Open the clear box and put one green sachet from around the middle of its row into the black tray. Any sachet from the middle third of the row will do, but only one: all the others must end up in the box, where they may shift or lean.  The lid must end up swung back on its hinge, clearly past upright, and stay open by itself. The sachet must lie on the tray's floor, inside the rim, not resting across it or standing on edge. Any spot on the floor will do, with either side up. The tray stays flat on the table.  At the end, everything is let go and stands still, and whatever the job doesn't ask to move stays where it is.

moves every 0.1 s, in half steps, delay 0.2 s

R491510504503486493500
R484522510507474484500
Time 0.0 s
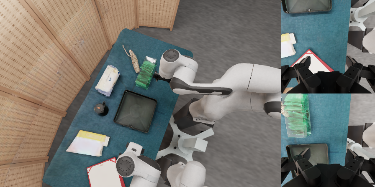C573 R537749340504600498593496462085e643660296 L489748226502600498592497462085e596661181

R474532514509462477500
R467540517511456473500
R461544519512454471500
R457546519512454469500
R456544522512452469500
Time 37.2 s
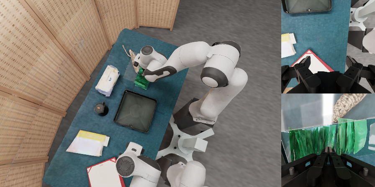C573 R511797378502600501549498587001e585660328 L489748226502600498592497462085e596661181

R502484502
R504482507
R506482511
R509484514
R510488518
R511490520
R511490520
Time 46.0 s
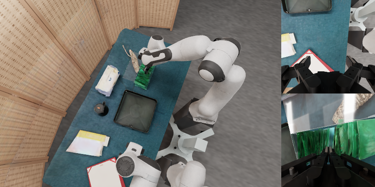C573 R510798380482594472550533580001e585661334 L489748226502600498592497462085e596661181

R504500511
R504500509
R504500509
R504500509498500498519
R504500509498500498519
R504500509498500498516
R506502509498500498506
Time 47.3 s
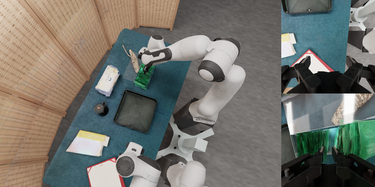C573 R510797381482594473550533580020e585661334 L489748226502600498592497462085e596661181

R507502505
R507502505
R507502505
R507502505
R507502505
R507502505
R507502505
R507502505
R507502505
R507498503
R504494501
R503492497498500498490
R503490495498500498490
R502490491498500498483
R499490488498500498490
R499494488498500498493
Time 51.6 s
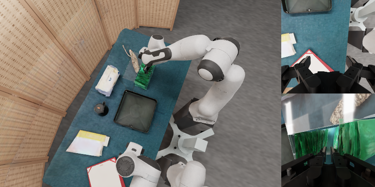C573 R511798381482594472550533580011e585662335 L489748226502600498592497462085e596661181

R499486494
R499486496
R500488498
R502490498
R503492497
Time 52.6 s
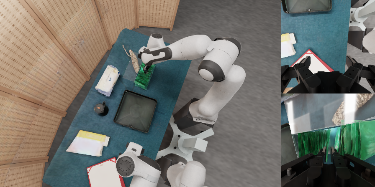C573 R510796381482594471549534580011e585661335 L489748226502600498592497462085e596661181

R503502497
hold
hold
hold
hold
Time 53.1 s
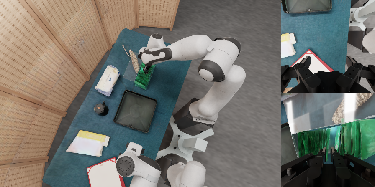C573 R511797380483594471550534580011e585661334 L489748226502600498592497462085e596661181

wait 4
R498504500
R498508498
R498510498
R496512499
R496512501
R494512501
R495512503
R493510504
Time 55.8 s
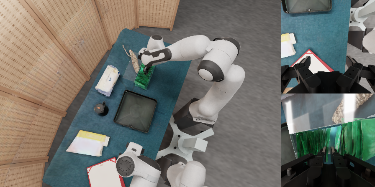C573 R510798380483594472550533580011e585662335 L489748226502600498592497462085e596661181

hold
R500498500
R500496502
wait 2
R503498503
R506500507
R506500509
R506502511
R506502509
R506500507
R505500505
R505500503
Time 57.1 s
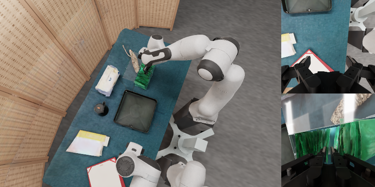C573 R511798381482594472551533580011e585662335 L489748226503600498592497462085e596661181

R505500503
R504498501
R504498501
R504498499
R504498499
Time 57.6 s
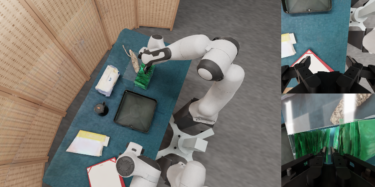C573 R511799381482594472550533580011e584662336 L489748226503600498592497462085e596661181

hold
hold
hold
hold
hold
R502498498
R502498498
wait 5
R500498498
R497498495
R496496491
R494494489
R491494486
R493494487
R494494489
R496490493
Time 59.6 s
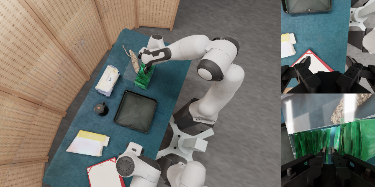C573 R511799381483594471550534580011e584662336 L489748226503600498592497462085e596661181

R499484494
R499486496
R499486496
R502490500
R502494502
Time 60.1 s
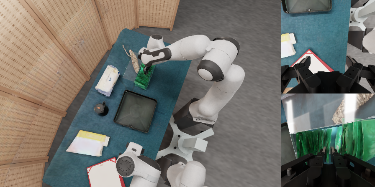C573 R510798380483594471549534580011e585662335 L489748226503600498592497462085e596661181

R505496505
R506496507
R505496505
R505496503
R503496503
R502496502
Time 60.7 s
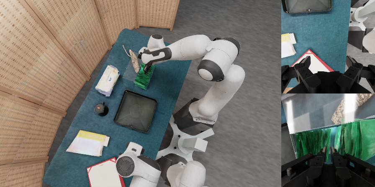C573 R511798380483594471549534580011e585662335 L489748226503600498592497462085e596661181

R502496502
R502496502
R502496502
hold
hold
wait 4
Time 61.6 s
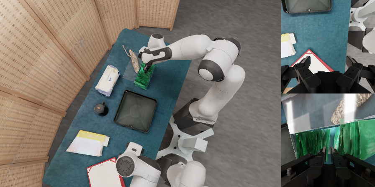C573 R511797381482594471550534580011e585662335 L489748226503600498592497462085e596661181

hold
R500502498502500500488
R500502498502500500488
R500504498502500502493
R498508500
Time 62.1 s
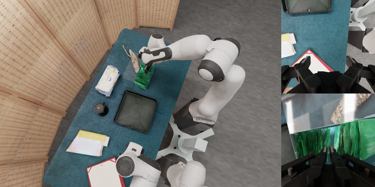C573 R511797381483594471550534580004e585662335 L489748226503600498592497462085e596661181

R498510502
R497510505
R497508507
R496508509
R496510511
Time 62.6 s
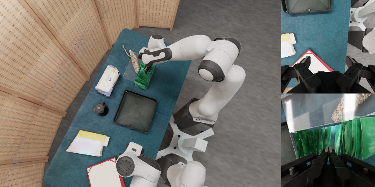C573 R512798380483594471550534580001e585661335 L489748226503600498592497462085e596661181

R497512515
R497512515
R497514515
R497514513
R496514511
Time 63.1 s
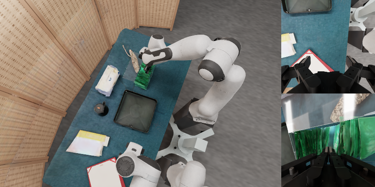C573 R512798381483594471551533580001e585661335 L489748226503600498592497462085e596661181

R494508511
R494502510
R494500510
R496500509
R497500515
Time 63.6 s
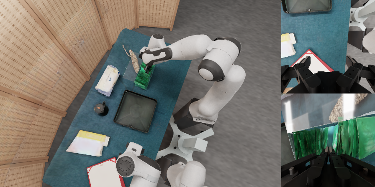C573 R512798381483594472551533579001e586662335 L489748226503600498592497462085e596661181

R498502521
R501502524
R500502527
R499500523
R496502517
R491502508
R488502501
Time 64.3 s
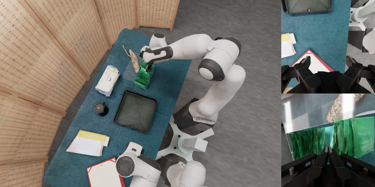C573 R513798383482594472551533579001e586662335 L489748226503600498592497462085e596661181

R488500501
R487500495500498500514
R485500489500498500510
R485500487500498500507
R488502490
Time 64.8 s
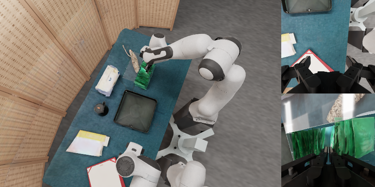C573 R513797383482594472551533580009e586662335 L489748226503600498592497462085e596661181

R492502493
R493502497
R494502499
R494502499
R494502499
R494502499
R496502499
R496502501
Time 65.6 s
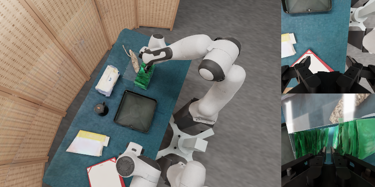C573 R512797381482594472550533580011e586661335 L489748226503600498592497462085e596661181

R499502504
R499502506
R499502504
R498502502
R497502503
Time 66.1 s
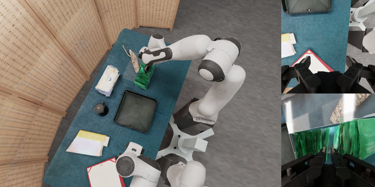C573 R512797381483594472550533580011e585661335 L489748226503600498592497462085e596661181

R496500501
R496500501
hold
hold
hold
hold
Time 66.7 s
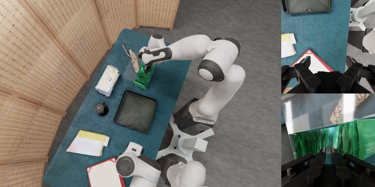C573 R511798381482594472550533580011e585662335 L489748226503600498592497462085e596661181

R500502498500500500488
R499504494500500500488
R497506495500500500492
R499506494
R499504494
R499502496
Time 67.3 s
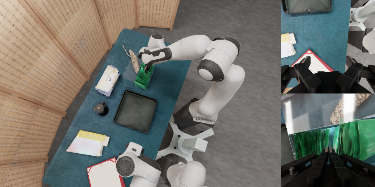C573 R511798381483594472550533580001e585662335 L489748226503600498592497462085e596661181

hold
hold
hold
hold
hold
R500502498
R502504498
R502504498
R502504498
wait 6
R502504500
R505504503
R506506507
R506508509
R506508509
R506508509
R506508507
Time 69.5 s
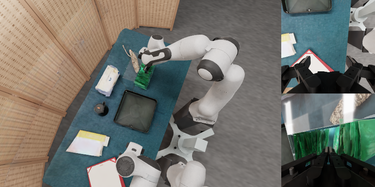C573 R511799381482595473551533580001e584662335 L489748226503600498592497462085e596661181

R506508507
R505506505
R503506503
R503506503
R503506503
R503498503
R503492503
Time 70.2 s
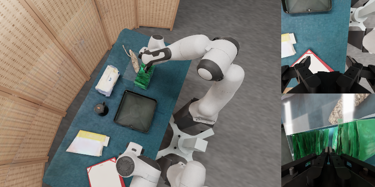C573 R511799382482595473551533580001e584662336 L489748226503600498592497462085e596661181

R502492502
R502492502
R502492502
R502492502
R502492502
R502492502
R502492502
R502492502
R500492502
R500492500
R500494500
R500494502
R500494502
R502496502
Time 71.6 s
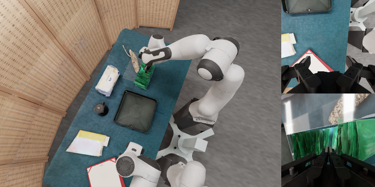C573 R511799382482594472550533580001e585662336 L489748226503600498592497462085e596661181

hold
hold
hold
hold
hold
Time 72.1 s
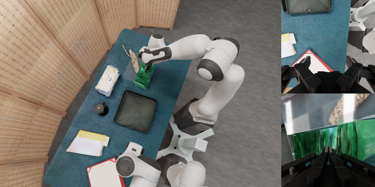C573 R511798382482594472550533580001e585662336 L489748226503600498592497462085e596661181

hold
R499500496500500500514
R499498494500500500508
R499498496500500500506
R499500496
R499500496
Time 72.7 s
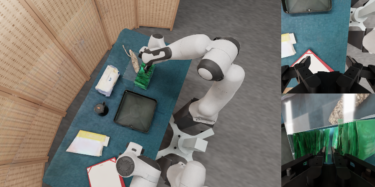C573 R511798382482594472550533580011e585662336 L489748226503600498592497462085e596661181

R499502496
R499502496
R499502496
R499502496
R499502496
R499500496
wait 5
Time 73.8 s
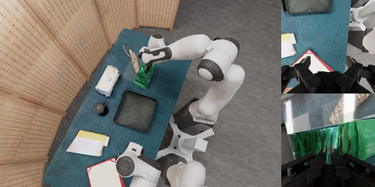C573 R511798382483594472550533580010e585662335 L489748226503600498592497462085e596661181

R498502498
R497504497
R497510497
R495512495
R496512499
R494510501
R493508504
R493508504
R493508504
